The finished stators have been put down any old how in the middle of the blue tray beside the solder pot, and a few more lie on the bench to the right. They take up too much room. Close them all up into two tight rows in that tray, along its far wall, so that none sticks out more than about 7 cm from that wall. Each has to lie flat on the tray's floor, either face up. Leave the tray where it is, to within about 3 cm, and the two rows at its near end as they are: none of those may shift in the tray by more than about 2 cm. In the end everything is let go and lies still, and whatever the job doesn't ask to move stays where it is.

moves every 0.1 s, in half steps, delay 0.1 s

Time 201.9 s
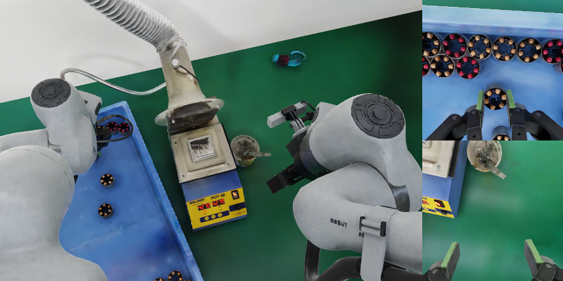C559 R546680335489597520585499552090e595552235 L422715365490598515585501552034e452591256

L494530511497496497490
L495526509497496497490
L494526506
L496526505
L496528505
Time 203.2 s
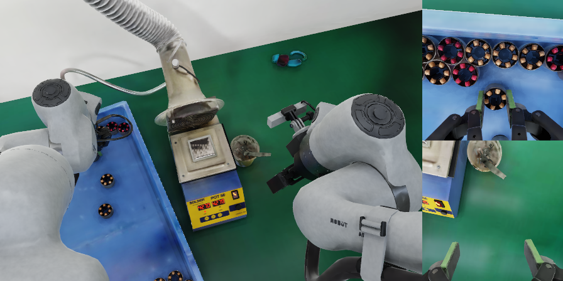C559 R546680335489597520585499552090e595552235 L421717366491598515585500553034e451594258

L501510498
L501510498
L501502498499500502516
L498494499499502502516
L508490484505502504516
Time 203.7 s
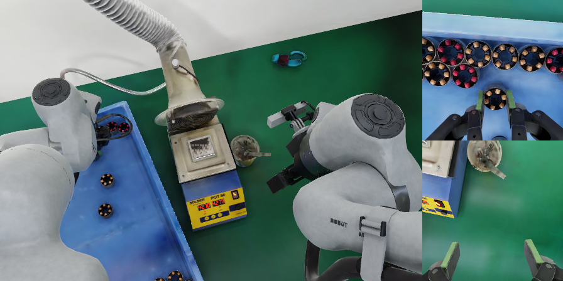C559 R546680335489597520585499552090e595552235 L421717367491598515585500553037e451594258

L518486466508502507510
L528486451514502509491
L537486432515502512490
L527484435512502513471
L514484443511502512479
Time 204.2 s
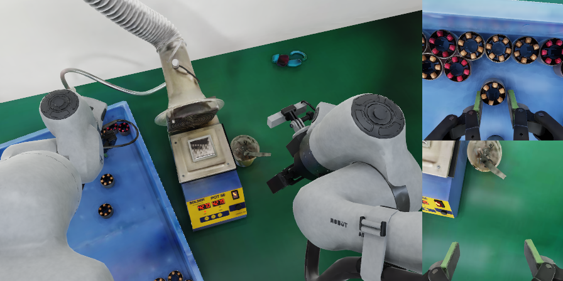C559 R546680335489597520585499552090e595552235 L425719365489597520585499553038e453593257

L493484472507502509481
L476486496506502508491
L463486514504502508500
L458486530502502507500
L454488541502504507500
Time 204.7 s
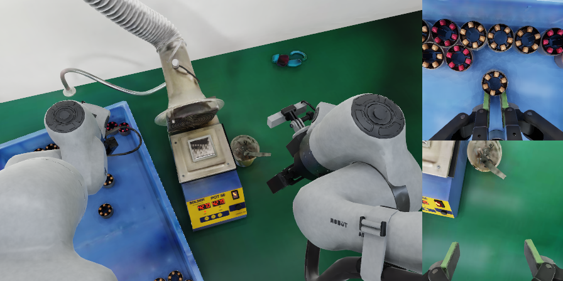C559 R546680335489597520585499552090e595552235 L425718363487596524584499554018e455591255

L455494543500504506500
L467498533500506506500
L480500520499506504500
L492500512499506504500
L494498511501506504500
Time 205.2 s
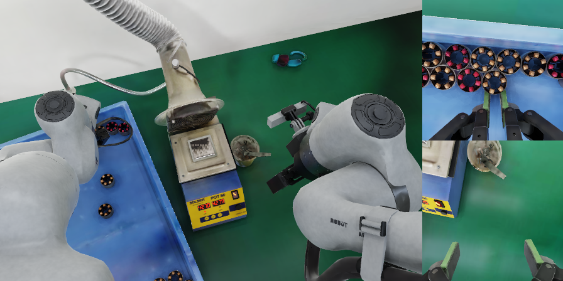C559 R546680335489597520585499552090e595552235 L419717368486596523584499555018e452593257

L494498511502508505500
L494498511502508505500
L494498511502508505500
L494498511502506505500
L506484489502506505500
L518468468502506505500
L535450432502506505500
L549430397502506505500
L560434349495510502540
L562442312488514498540
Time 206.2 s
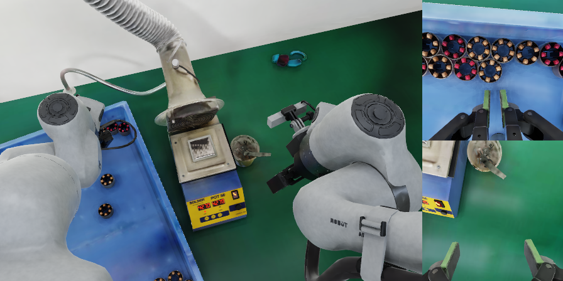C559 R546680335489597520585499552090e595552235 L424714364486596524585499553019e454589254

L557456304485518495540
L551466310485520495531
L541482343489520496521
L534494374492518497512
L526512408498514499500
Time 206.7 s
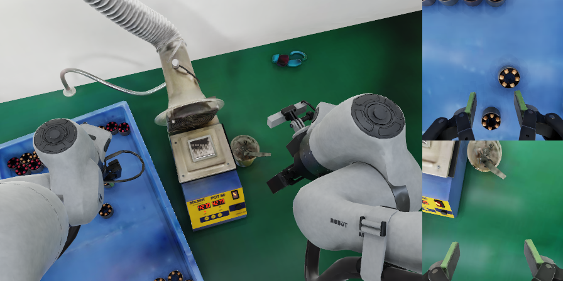C559 R546680335489597520585499552090e595552235 L434711336492599514588500547060e455574241

L518526430502510501500
L512536447503508503500
L507540456503506503500
L501524473503506503500
L496508486504506501500
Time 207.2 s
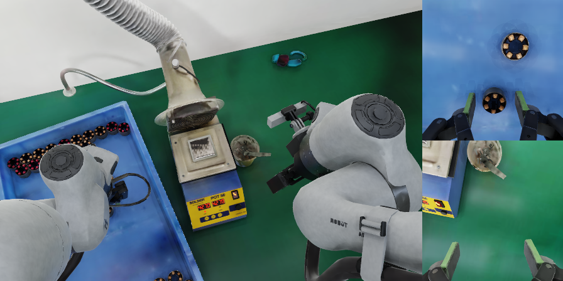C559 R546680335489597520585499552090e595552235 L436717328493599513589501545060e455572240

L496496492504506501500
L496490494504504501500
L496490494504506501500
L498490493504506501500
L498490493504506501500
L498490493504506501500
L498490493504506501500
L498488495504506501500
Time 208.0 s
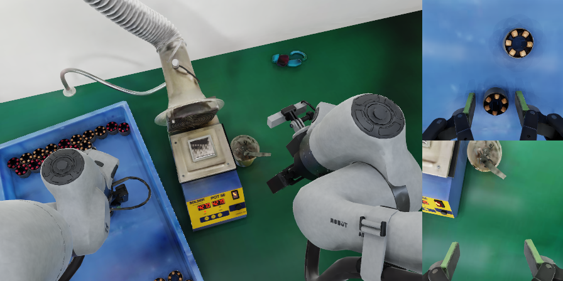C559 R546680335489597520585499552090e595552235 L436718328493599513589501545060e455573241

L498490493
L500492489
L500492487
L500492487
L500492487
L500492487
L502492488
L502492488
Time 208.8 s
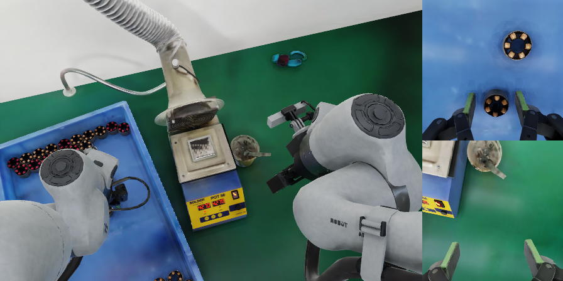C559 R546680335489597520585499552090e595552235 L436718328493599515590500543060e455573240

L501492490
L500492494
L499494496
L499496496
L499496497
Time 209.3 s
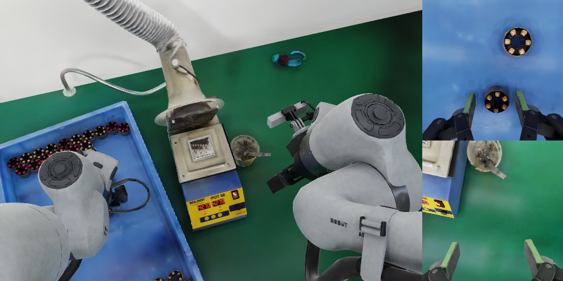C559 R546680335489597520585499552090e595552235 L436717327493599515590500543060e455572240

L499498497
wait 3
L499498497499500502460
L499498497499500502460
L501498498500500500460
L499498497500498500460
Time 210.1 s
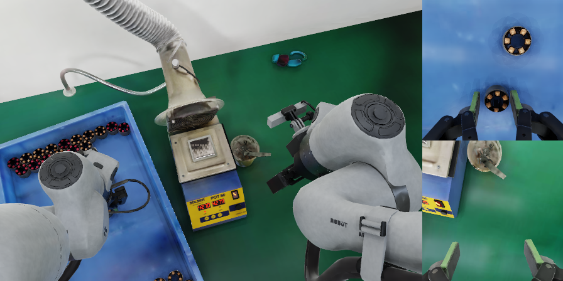C559 R546680335489597520585499552090e595552235 L436717327493599515591500542043e455572239

L498498499500498500462
L500498500500498500466
L500498500500498500466
L500498500500498500466
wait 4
L499472504
L500448506
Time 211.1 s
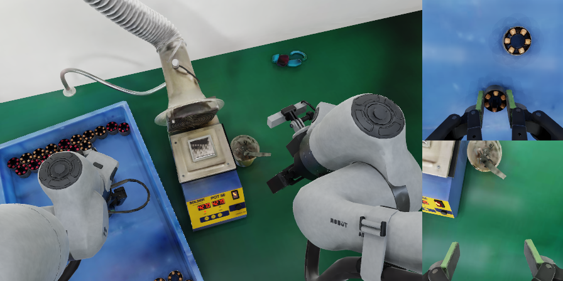C559 R546680335489597520585499552090e595552235 L436717327493599515591500543034e455572239

L491436548499496502490
L485434584497494501490
L478458634497488501490
L473484673497484501490
L470512687495482502490
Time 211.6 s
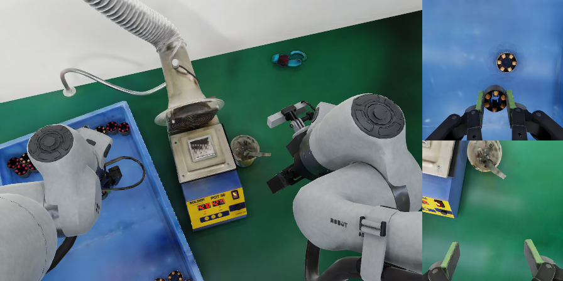C559 R546680335489597520585499552090e595552235 L434705338493598517589499546034e454571238

L468536692495482502490
L475566661495486502490
L483586632496490501490
L493590591496494499490
L501584564
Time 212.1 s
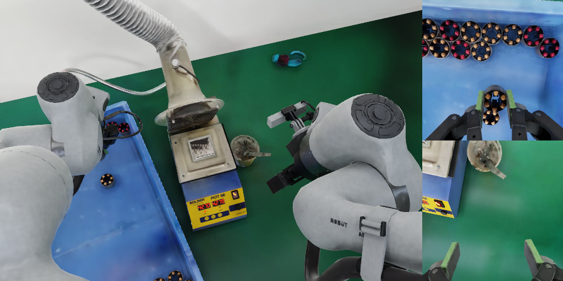C559 R546680335489597520585499552090e595552235 L429707363489598516585501553034e453584251

L507570545
L511558534
L513542528
L513532522
L515526518
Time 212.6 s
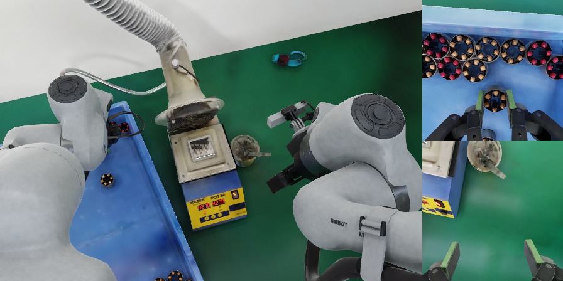C559 R546680335489597520585499552090e595552235 L427715368488598515585502553034e453594257

L516524514
L515522512498498495490
L515524512498498495490
L515524512498498495490
L515524512498500495490
L515524512498500495490
L515524512498500495490
L515524512498500495490
L515524512498500495490
L513522511
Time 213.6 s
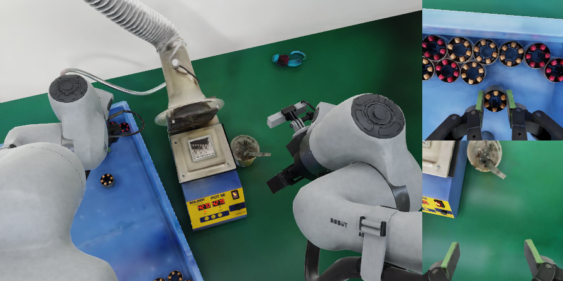C559 R546680335489597520585499552090e595552235 L428716369489598515584501554034e453594258

L507516509
L504508506
L502508501
L503508499
L501508496
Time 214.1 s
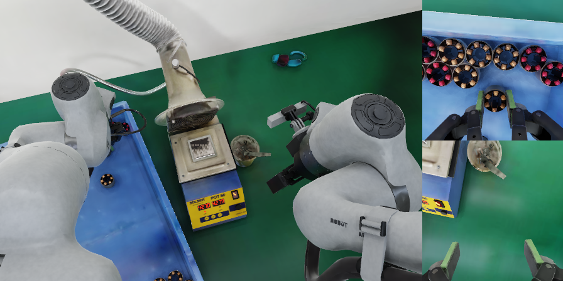C559 R546680335489597520585499552090e595552235 L429717370490598515584500554034e453597259

L501508496
L501508496
L501500498498502499515
L498494499500502500515
L511490481505502504515
L522486461508502507510
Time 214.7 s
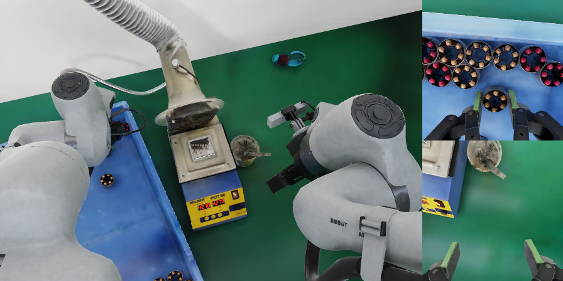C559 R546680335489597520585499552090e595552235 L429717371490598515584500554044e453596259

L532486446514502509491
L536484428515500512490
L524484432513500511468
L510484442511502510477
L489484471507502509479
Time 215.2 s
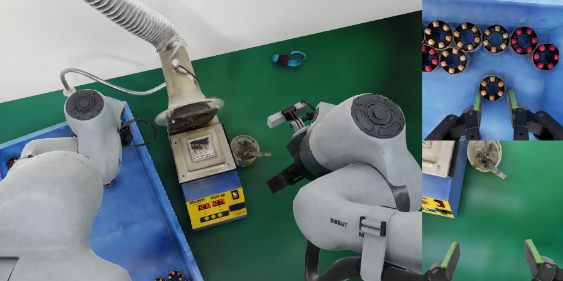C559 R546680335489597520585499552090e595552235 L435719366487597522585499553032e457593257

L472486494504500508487
L463486514502500505500
L458488530502502505500
L456490542502502505500
L459496545
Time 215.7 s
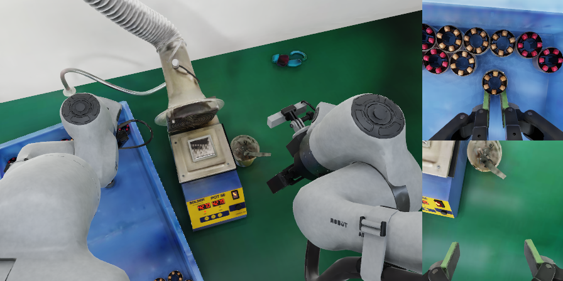C559 R546680335489597520585499552090e595552235 L431717368486596524584499554018e457593257

L473500535
L484500522499504504500
L493500513499504504500
L493500513501504504500
L493500513502504505500
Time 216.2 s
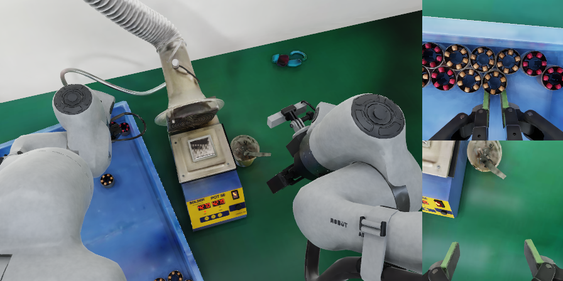C559 R546680335489597520585499552090e595552235 L427717372486596523584499554018e455595258

L493500513502504505500
L493500513502504505500
L494500511502504505500
L505486491502504505500
L517472470502504505500
L527450442502504505500
L539428414502504505500
L533430384492514499540
L521442363481522493540
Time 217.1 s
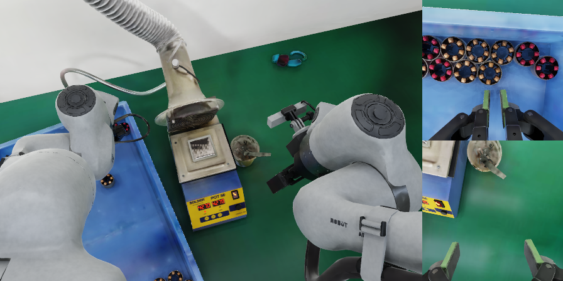C559 R546680335489597520585499552090e595552235 L431714368486596523585499552020e456592256

L510470370481522493539
L506496388483518494530
L510518412491512497521
L515532429494508498512
L516536444
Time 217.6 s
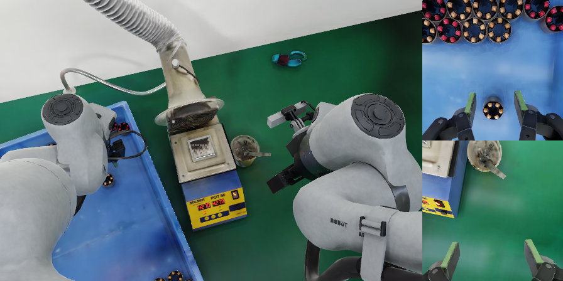C559 R546680335489597520585499552090e595552235 L433713353492599515589500545060e454582249

L513536458
L504520472
L497504484
L495496490
L496492492
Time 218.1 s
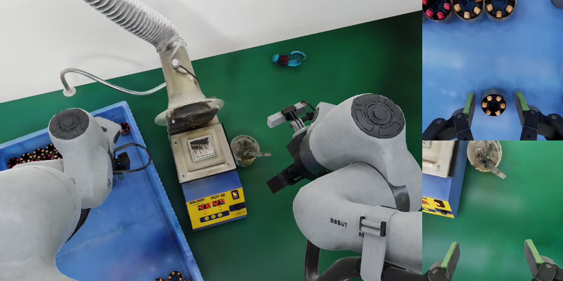C559 R546680335489597520585499552090e595552235 L435718349493599514590500544061e454583250

L497492490
L499492491
L499492491
L499492491
L499492491
L499492491
L498492489
L498494487
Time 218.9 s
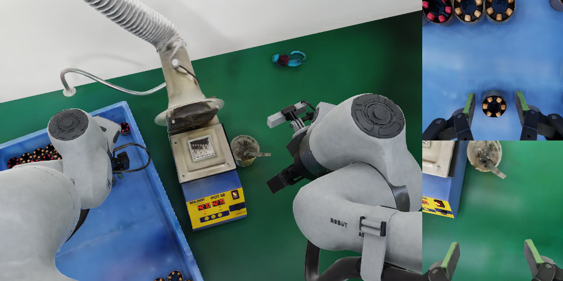C559 R546680335489597520585499552090e595552235 L434718349493599515590500543061e454583250

L500492487
L500490489
L499490491
L499490491
L499490491
L501490492
L501490492
L501492492
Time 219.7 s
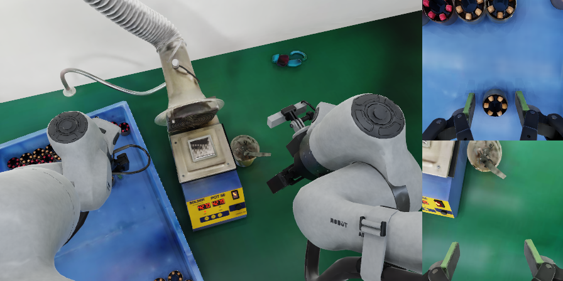C559 R546680335489597520585499552090e595552235 L434718349493599515590500543061e454582250

L501494492
L501494492
L500496494
L500494494
L499494496
L499494496
L499494496
L499496496499500502460
L500496494499500502460
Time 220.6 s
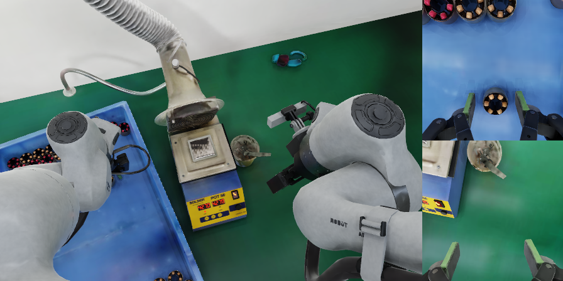C559 R546680335489597520585499552090e595552235 L434718348493599515590500543058e454582249

L500496494499500502460
L499496496499500502460
L499496496499500502462
L499498496499500502465
L499498496499500502466
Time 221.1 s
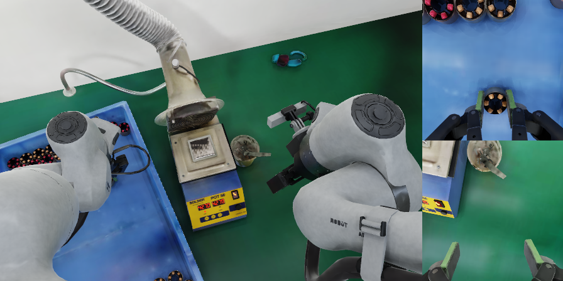C559 R546680335489597520585499552090e595552235 L434718348493599515590500543035e454582249

L499496496499500502466
L499496497
L499496497
L499496497
L499496497
L500474506
L500452517
L504452567499496502490
L507460613497494501490
L506488632497492501490
